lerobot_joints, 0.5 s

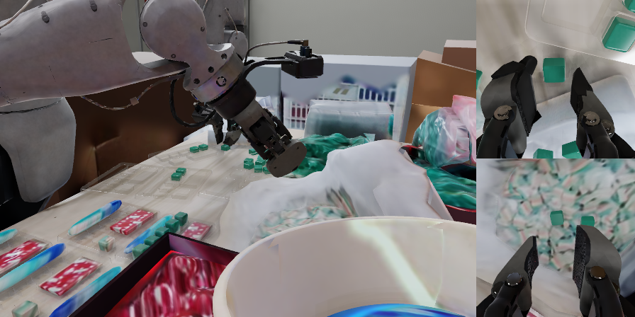R joints -49 -67 48 -91 -55 10 62, 535 -68 150, 55 32 -77, 50 -87 0, 30. L joints 156 66 -87 -101 39 -3 1, 287 367 27, -1 0 -100, -97 25 0, 26. Camera 627 -610 352, -28 90 -34, 96 30 -1
{"right_j1.pos": -48.5, "right_j2.pos": -67.1, "right_j3.pos": 47.5, "right_j4.pos": -90.9, "right_j5.pos": -54.9, "right_j6.pos": 10.2, "right_j7.pos": 61.9, "right_grip.pos": 25, "left_j1.pos": 156.2, "left_j2.pos": 66.1, "left_j3.pos": -87.0, "left_j4.pos": -101.2, "left_j5.pos": 39.0, "left_j6.pos": -3.1, "left_j7.pos": 1.0, "left_grip.pos": 22}

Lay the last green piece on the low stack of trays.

{"right_j1.pos": -48.5, "right_j2.pos": -67.1, "right_j3.pos": 47.5, "right_j4.pos": -90.9, "right_j5.pos": -54.9, "right_j6.pos": 10.2, "right_j7.pos": 61.9, "right_grip.pos": 26, "left_j1.pos": 158.0, "left_j2.pos": 66.0, "left_j3.pos": -87.7, "left_j4.pos": -100.0, "left_j5.pos": 38.7, "left_j6.pos": -2.6, "left_j7.pos": 0.7, "left_grip.pos": 21}
